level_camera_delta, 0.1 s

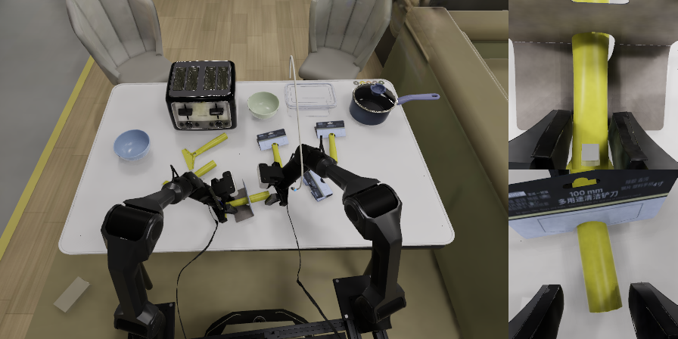R 47 852 449, -49 87 -9, -13 3 99, 44. L -73 886 423, 53 84 11, 24 -3 -97, 23. Camera 906, 0 84 54, 100 0 0

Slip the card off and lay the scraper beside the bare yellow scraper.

R501487491500523500501 L502499499500501500477
